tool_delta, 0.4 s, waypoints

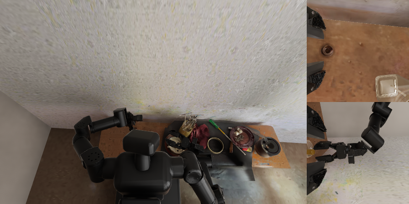R 104 1191 403, -91 -6 41, 41 3 91, 45. L -171 1359 538, 20 98 0, 0 0 -100, 45. Camera 1398, 0 86 51, 100 0 0

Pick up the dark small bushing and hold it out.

R500500500500500500501 L499502526500500500501
